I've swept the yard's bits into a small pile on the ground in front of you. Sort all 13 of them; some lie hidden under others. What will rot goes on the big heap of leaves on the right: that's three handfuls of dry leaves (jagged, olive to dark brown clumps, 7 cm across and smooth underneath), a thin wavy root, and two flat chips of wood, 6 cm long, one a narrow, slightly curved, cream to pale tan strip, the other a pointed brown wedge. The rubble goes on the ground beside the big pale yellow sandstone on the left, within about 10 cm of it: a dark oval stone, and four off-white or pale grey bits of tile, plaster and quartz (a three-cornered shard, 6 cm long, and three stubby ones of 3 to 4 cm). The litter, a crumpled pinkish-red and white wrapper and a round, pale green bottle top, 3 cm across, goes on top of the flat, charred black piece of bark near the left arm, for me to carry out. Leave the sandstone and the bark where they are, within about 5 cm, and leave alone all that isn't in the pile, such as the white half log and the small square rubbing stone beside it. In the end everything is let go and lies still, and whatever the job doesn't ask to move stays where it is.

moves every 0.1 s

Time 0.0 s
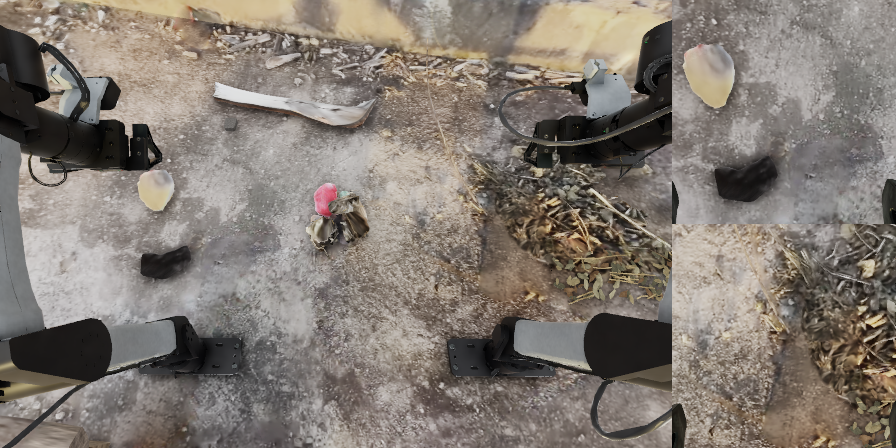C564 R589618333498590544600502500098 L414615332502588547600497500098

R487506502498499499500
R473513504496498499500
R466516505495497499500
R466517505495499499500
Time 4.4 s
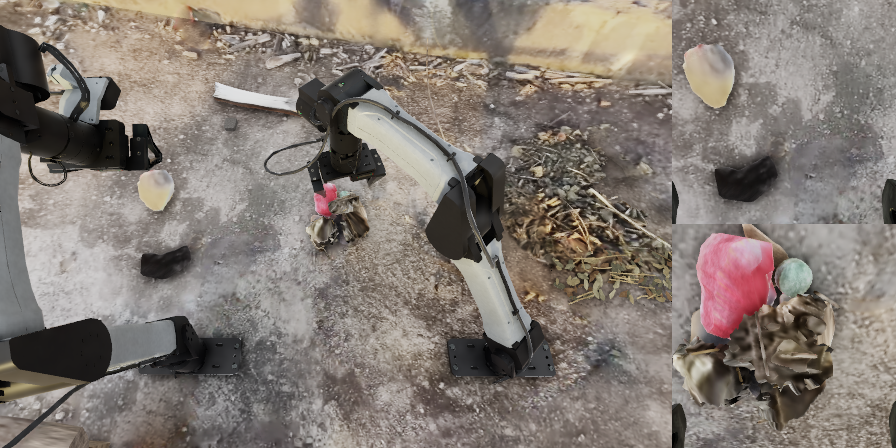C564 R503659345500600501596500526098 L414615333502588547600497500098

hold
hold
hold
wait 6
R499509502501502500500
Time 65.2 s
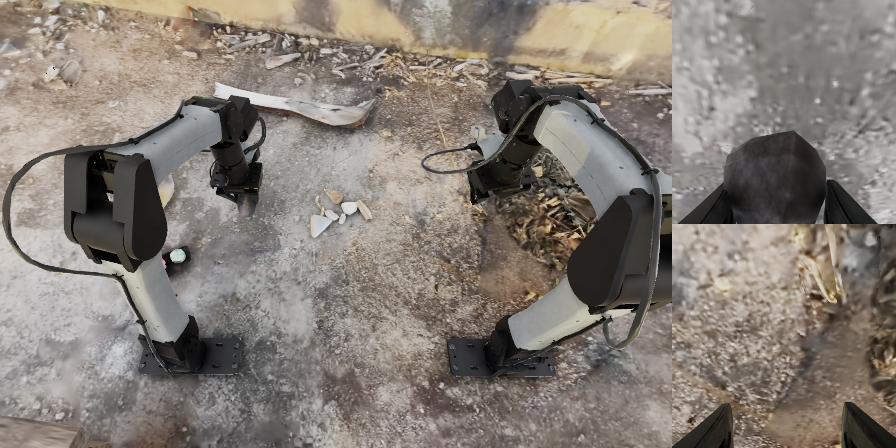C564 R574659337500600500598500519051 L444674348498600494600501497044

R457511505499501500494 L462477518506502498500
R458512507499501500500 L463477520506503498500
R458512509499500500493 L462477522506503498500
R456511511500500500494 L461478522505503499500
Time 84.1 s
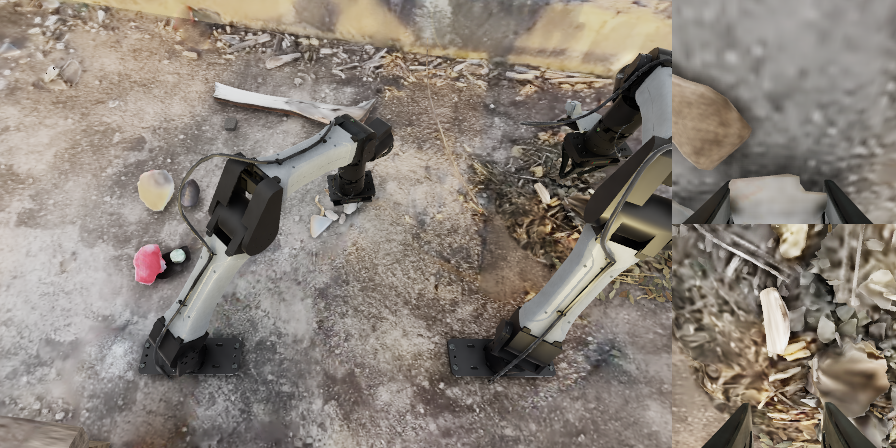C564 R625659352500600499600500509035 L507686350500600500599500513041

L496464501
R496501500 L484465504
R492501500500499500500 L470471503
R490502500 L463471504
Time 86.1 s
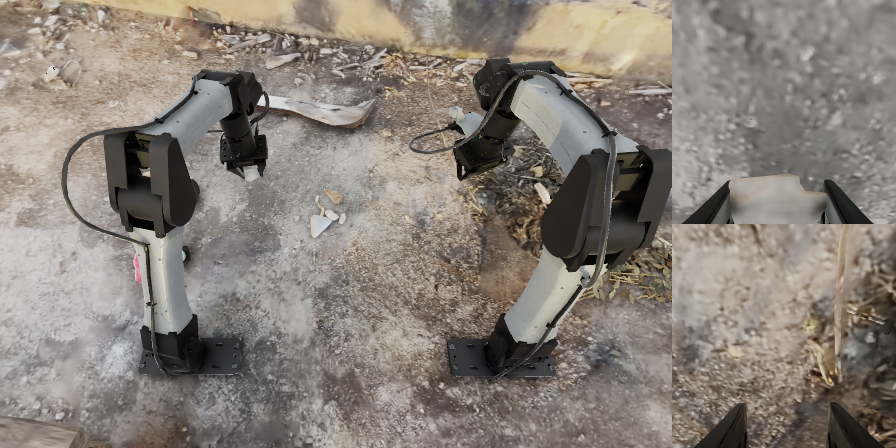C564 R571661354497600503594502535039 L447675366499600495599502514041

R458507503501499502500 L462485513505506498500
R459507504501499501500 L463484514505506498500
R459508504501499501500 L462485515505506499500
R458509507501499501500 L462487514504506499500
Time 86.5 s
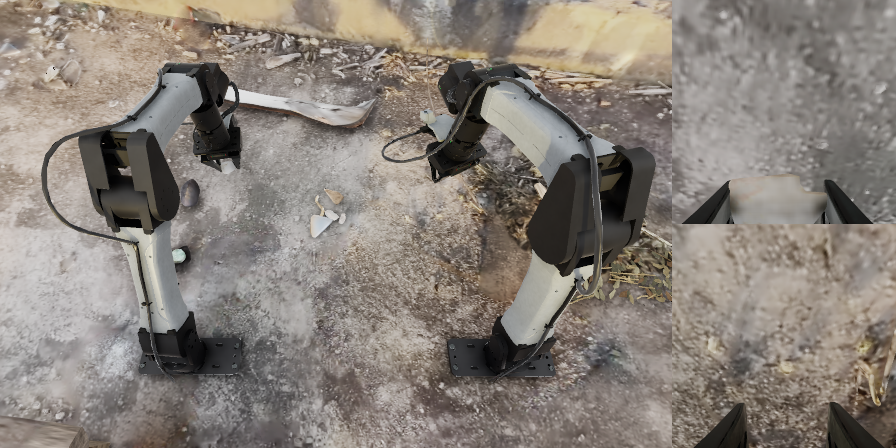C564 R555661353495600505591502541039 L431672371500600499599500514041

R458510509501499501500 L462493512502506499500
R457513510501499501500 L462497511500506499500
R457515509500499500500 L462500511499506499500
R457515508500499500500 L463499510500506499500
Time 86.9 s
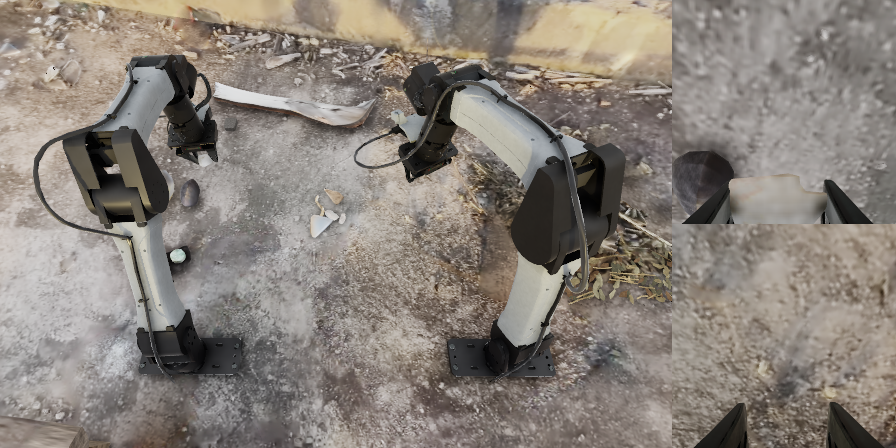C564 R540661354494600507588502547039 L417671375500600500599500513041

R457515509500499500500 L462498510500506499500
R457515509500499500500 L462497509500505499500
R458515509500499499500 L463498511500505499500
R458516508500499499500 L466508508500505499500
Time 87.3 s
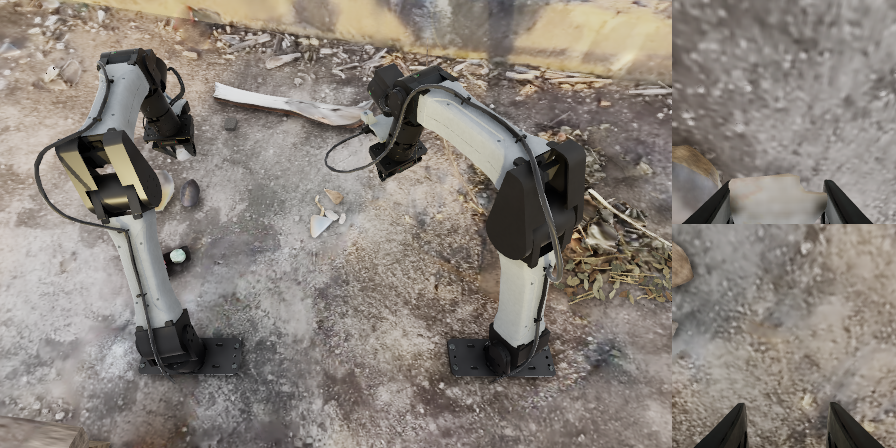C564 R525661355491599509586503552039 L403671380500600501599500512041

R458516506499498498500 L470517506499505499500
R461517505499498498500 L474523504499506499500
R463518505499499497500 L484525506500505499500
R469519503499499497500 L493523506502505500500
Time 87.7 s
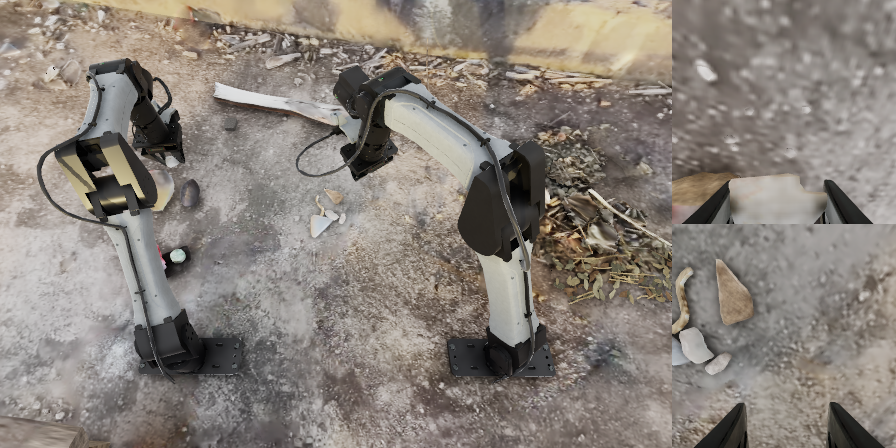C564 R511662356489599510582504557039 L394679379500600497599500510041

R474518504499500497500 L500520508503504500500
R479518503498500496500 L502518506503503499500
R484517504498501496500 L502512509504503500500
R491518504498502496500 L502508508503503500500
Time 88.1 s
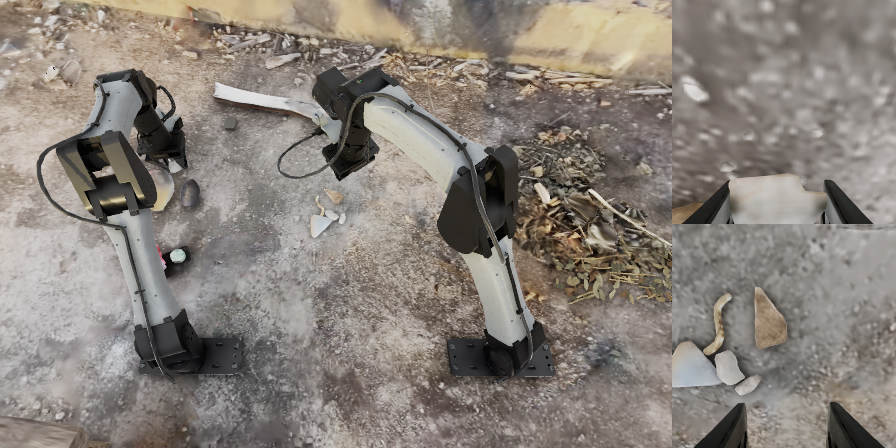C564 R503662357487599511580504559039 L393684380500600497600500509041

R494519502498502495500 L503506507503503499500
R495519502498502496500 L503507505502502499500
R493518504499501496500 L504508504502502499500
R492519503499501496500 L504509503
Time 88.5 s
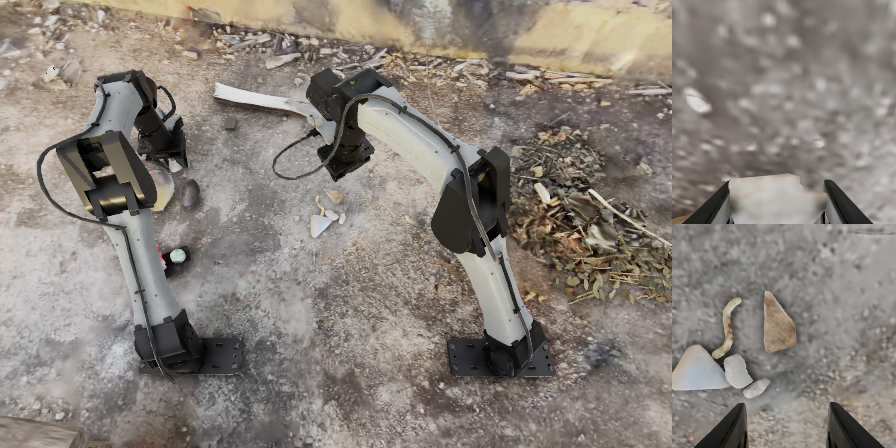C564 R500662357487599511580504560039 L393685380500600498600500509041

R491519504499501496500 L504509502
R492519504498501496500 L504507504
R495519504498502496500 L504506503
R499519503498502495500 L504505503
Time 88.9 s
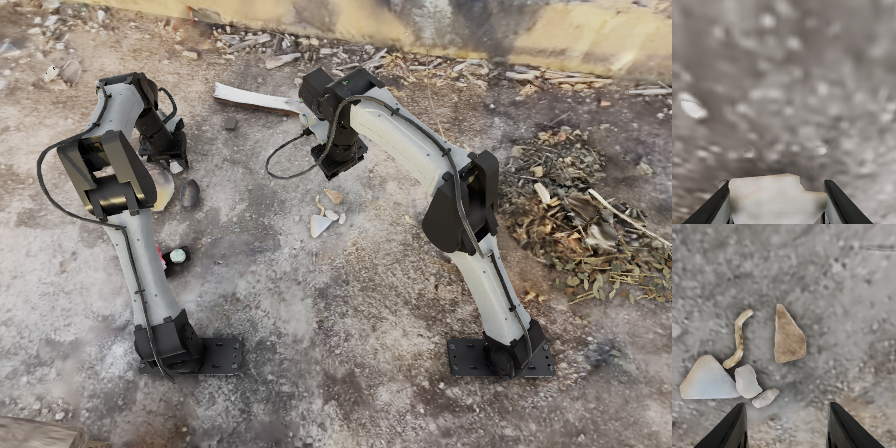C564 R497662357487599511579504561039 L393686381500600499600500509041

R502520502498502495500 L504505502
R501519502498502496500 L504505502
R501519503499502496500 L504505502
R501519503499502496500 L504503502
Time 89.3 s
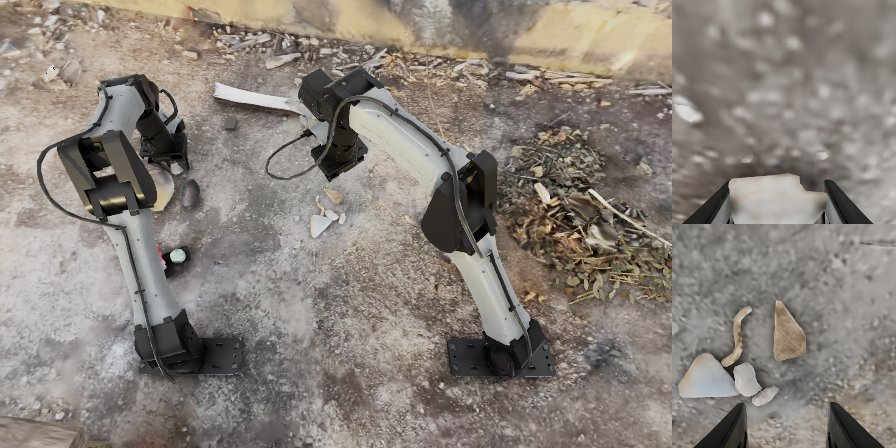C564 R497662357488599510580503560039 L393687380500600498600500509041

R501518503499502496500 L503501502
R500513502 L502500502
R500507502 L502498501
R499500502 L501498501
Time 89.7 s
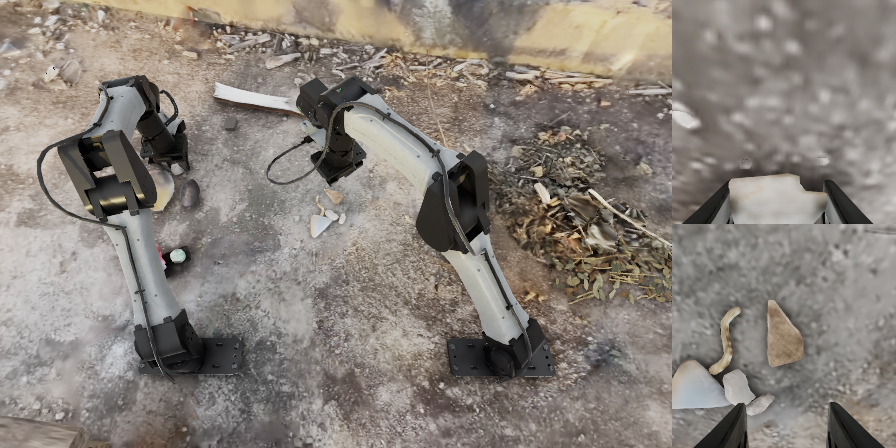C564 R498668357492599509581501559039 L393688381500600499600500508041

R499497502 L501498501
R499497500 L501498501
R500497500 L501498501
R500497500 L501498500
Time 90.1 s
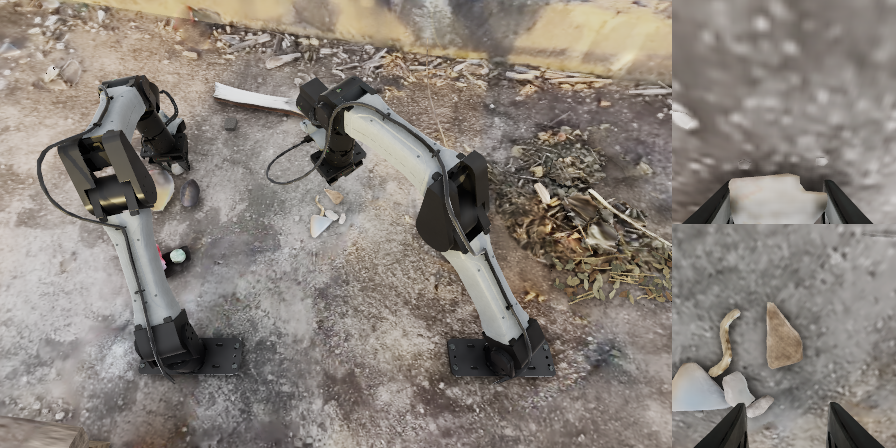C564 R498668357492599509581501559039 L393688381500600499600500508041

R500497500 L501498500
R500497500 L500498500
R500498500 L500498500
R500498500 L500498500
R500498500 L500498500
R500498500
R500498500
R499513500498499499507 L500498500500500500516
R499528500496498497507 L500498500500500500516
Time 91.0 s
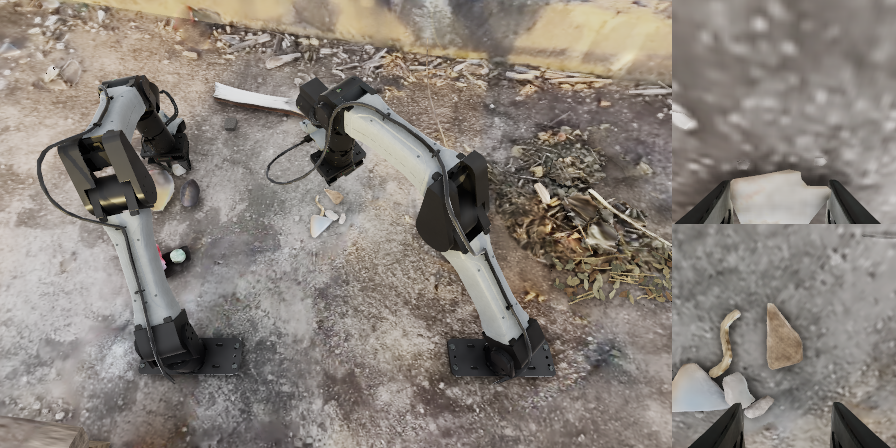C564 R498668358492599510581501559044 L393688381500600499600500508051

R499535500494498496500 L500498500500500500511
R500548499492498494500 L500494500
R500554498491498494500 L500490500501500501500
R500546498493498495500 L500475501503500501500
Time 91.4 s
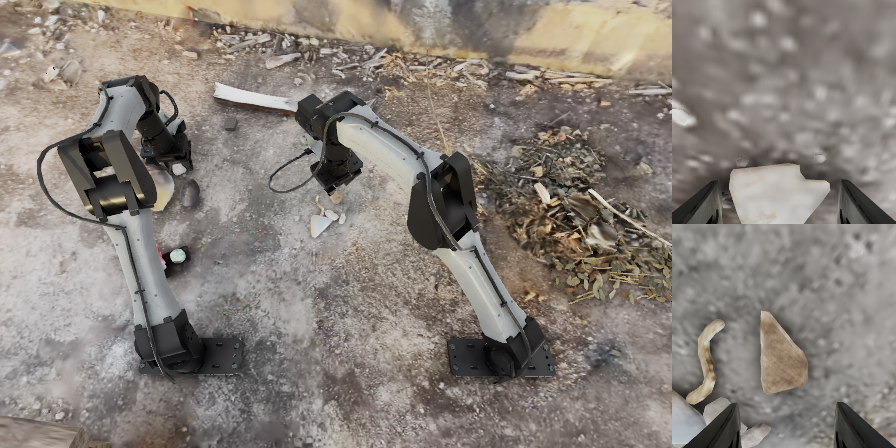C564 R498680358497600503581500559046 L393688380501600498600500508056

R500534500496498497500 L499463502505500502500
R500525500497498498500 L499454502507500502500
R501520499497498498500 L499458503507500502500
R502519497496498497500 L499463502506500502500
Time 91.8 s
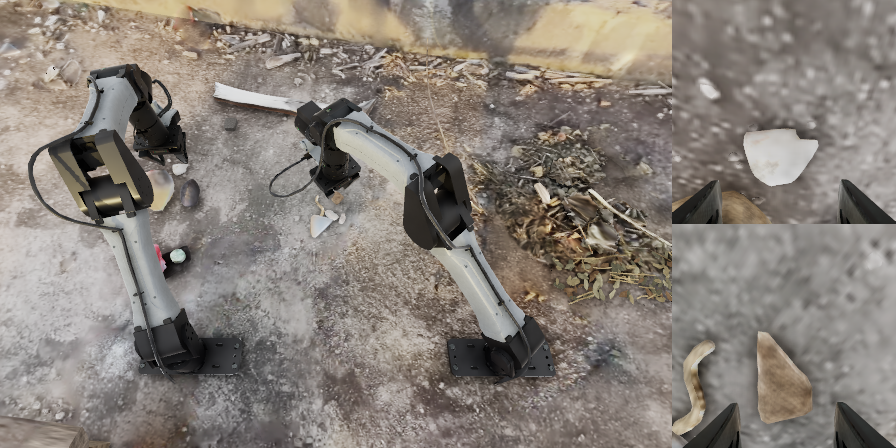C564 R497684358497600503580500560046 L393679381499600503600500508056

R503517496496499497500 L499470502504500501500
R502514497497499498500 L499475500503500501500
R501510497 L499476500503500501500
R502509497 L500479499
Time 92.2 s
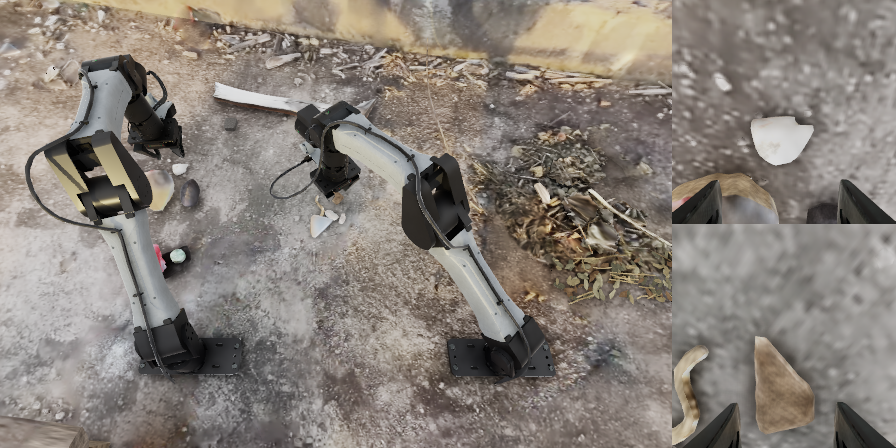C564 R497685358498600502580500560046 L393674381499600504600501508056

R502509497498499498500 L500480501503500501500
R502509497498499498494 L500480502504500501500
R502508497498499499494 L499481501503500501500
R501504498499499499488 L499479501504500501500
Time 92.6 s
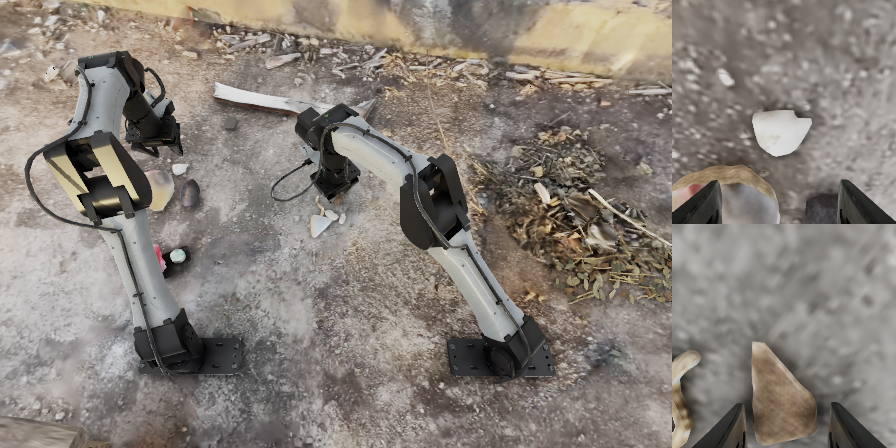C564 R497688358499600501580500560038 L393672381499600505600501508056

R500500499499500500488 L499477502504500501500
R500498500500500500488 L500481501504500501500
R500498500500500500488 L500484502503500501500
R500498500500500500488 L500488501
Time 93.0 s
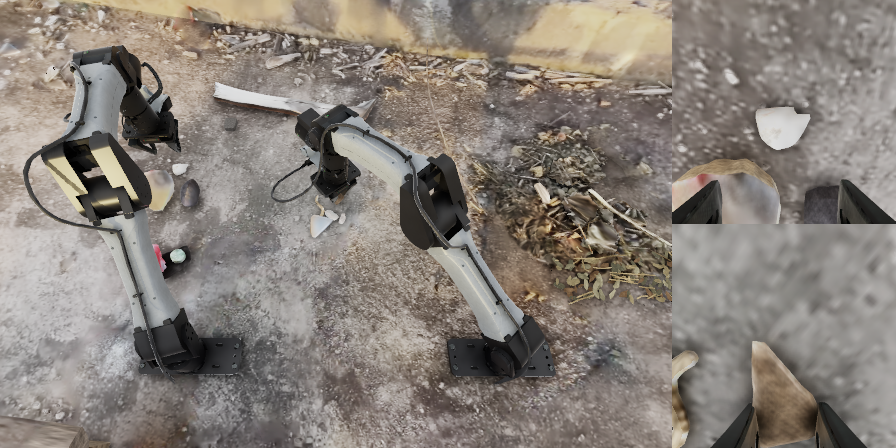C564 R498688358500600500580500561029 L393669381499600506600501508056

R500498500500500500494 L500489501
R500498500500500500494 L499491501
R499498500500500501494 L499491502
R499499500500500501504 L499491502
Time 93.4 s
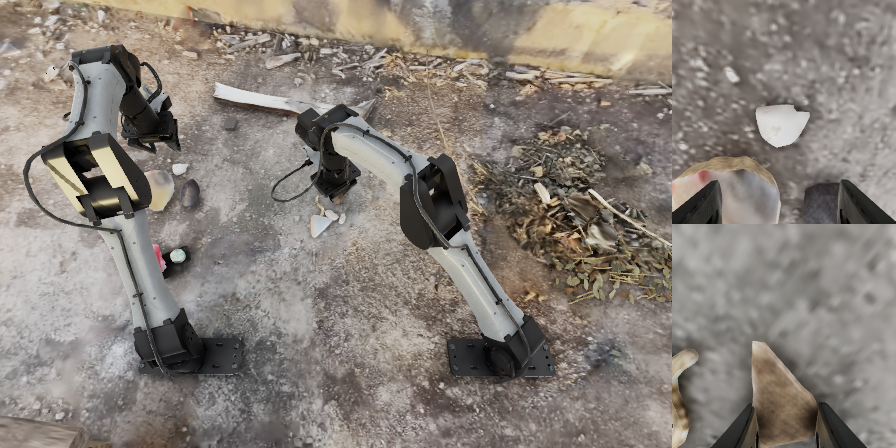C564 R498688358500600500580500561029 L393668381498600506600501508056

L499492502
L499494501
L500497500
hold
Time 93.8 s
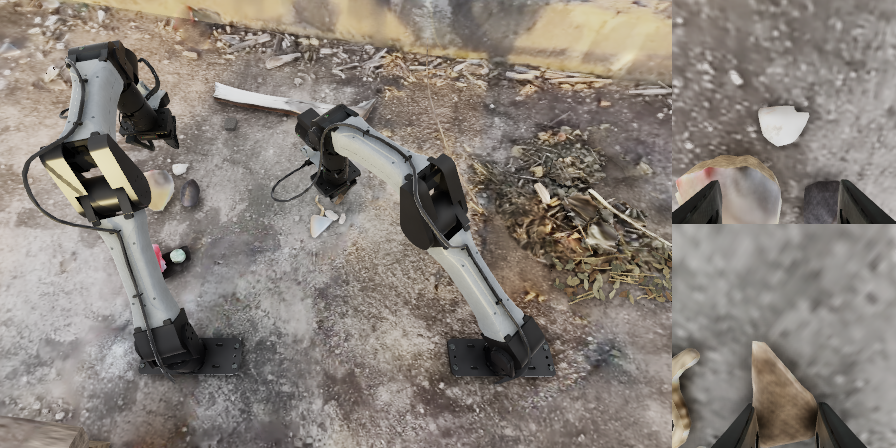C564 R498688357499600500580500561029 L393666381498600508600501508056

hold
L500502500
L500503499
L500503499
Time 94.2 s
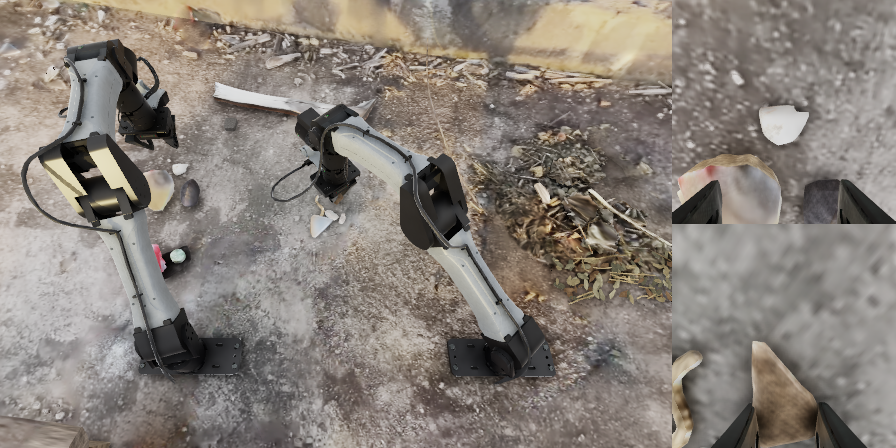C564 R497688358499600500580501561029 L393666381498600509600501508056

L499503499
L500503500
L500503500
L500503500
R502484500501500501500 L499503500
R504469500503500502500 L500503500
R505461499503500502500 L500503500
R516454497502501501500 L500503500
